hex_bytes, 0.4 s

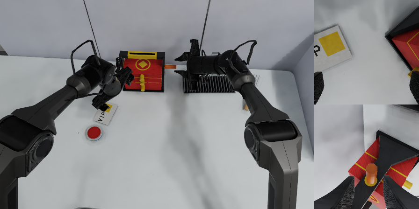R 75 707 563, -60 63 48, -4 58 -81, 33. L -137 738 465, 5 96 27, 65 -24 72, 99. Camera 827, 0 87 50, 100 0 0

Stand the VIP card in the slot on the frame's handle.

7FF7FF7FE800802804A9989B6D48BB93079761B00D
